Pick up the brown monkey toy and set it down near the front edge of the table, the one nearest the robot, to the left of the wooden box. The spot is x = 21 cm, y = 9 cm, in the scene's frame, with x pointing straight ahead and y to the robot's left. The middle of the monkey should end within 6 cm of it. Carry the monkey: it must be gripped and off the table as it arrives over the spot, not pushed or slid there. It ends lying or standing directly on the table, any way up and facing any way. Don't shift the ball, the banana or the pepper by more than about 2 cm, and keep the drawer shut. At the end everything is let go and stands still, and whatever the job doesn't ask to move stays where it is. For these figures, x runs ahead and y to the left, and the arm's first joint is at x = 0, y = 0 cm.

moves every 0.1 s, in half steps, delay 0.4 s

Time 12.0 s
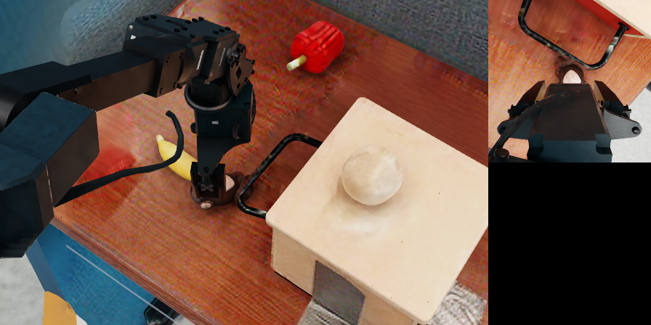C555 R489643351500600501509499600056

hold
R502504502
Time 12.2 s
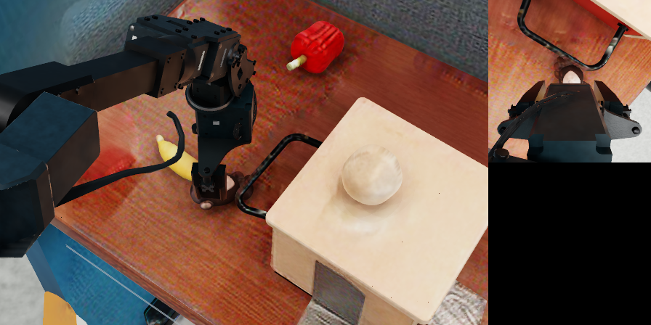C555 R489643350500600500509500600056

R502510500
R502514500
R502516500
R502514500
R502514498
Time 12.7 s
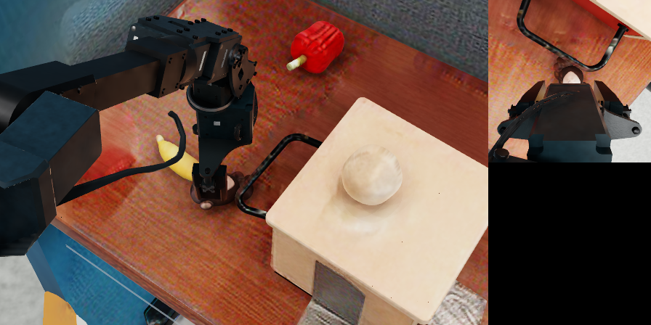C555 R490643350500600500509500600056

R500516500
R500516500
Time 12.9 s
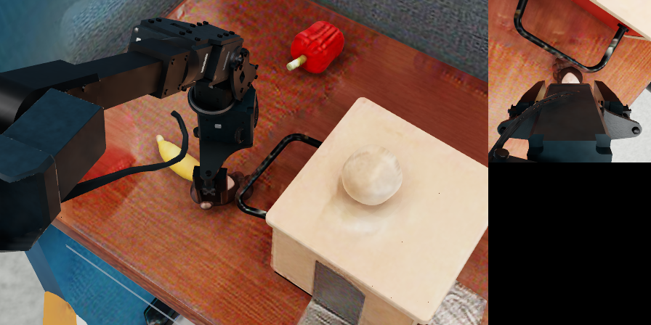C555 R490644350500600499509501600056

R500518500
R500512498
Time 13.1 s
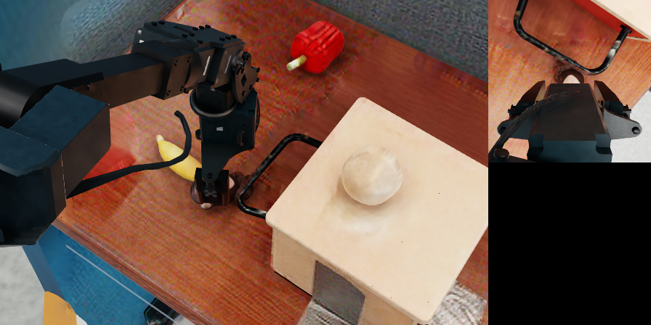C555 R490645351500600500510500600056

R500514498
R500516500
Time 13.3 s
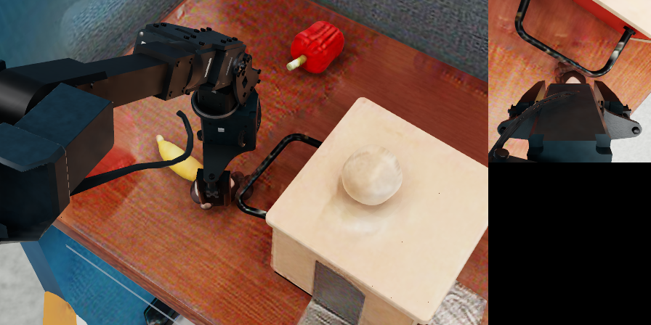C555 R490646351500600500510500600056

R500518498
R500516498
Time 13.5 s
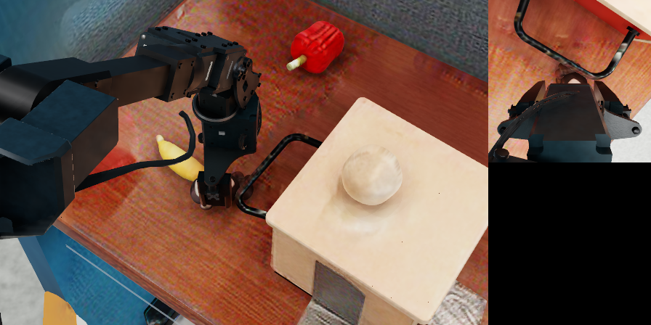C555 R490648351501600500510500599056

R500516498
R498518500
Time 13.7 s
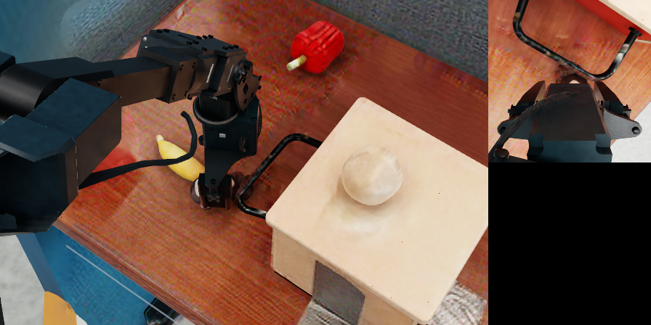C555 R491649351501600501510499599056

R498518500
R500514500
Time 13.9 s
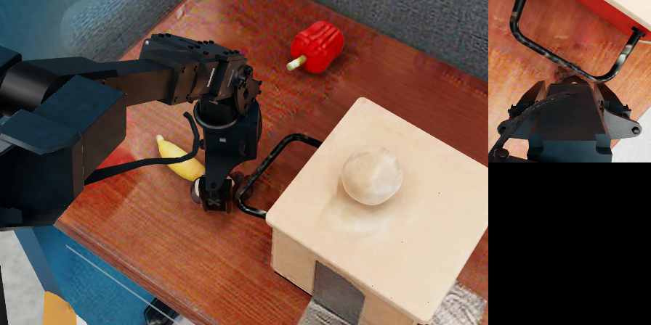C555 R491650351501600500510500599056

R500512500
R498514500
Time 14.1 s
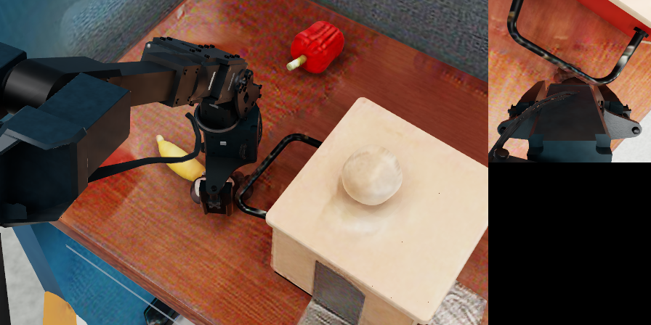C555 R491651351501600500510500599056

R498510498
R498506498
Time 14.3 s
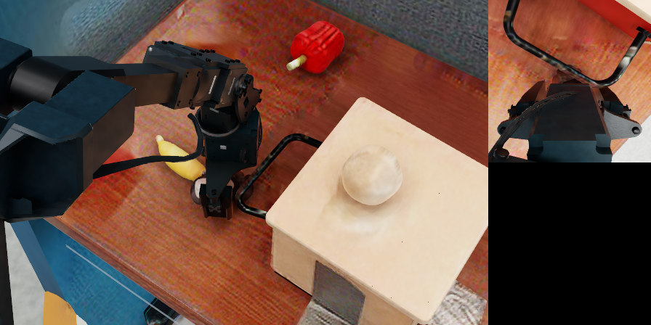C555 R491653351501600500510500599056

hold
hold
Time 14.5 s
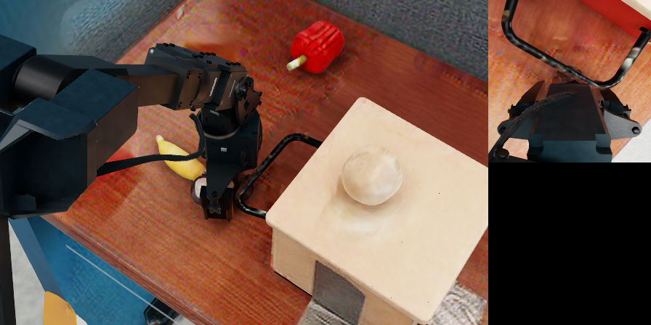C555 R491654351501600500510500599056

hold
hold
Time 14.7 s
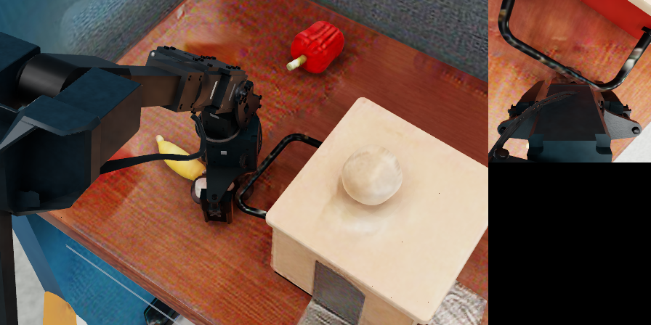C555 R491655351501600500510500599056

hold
hold
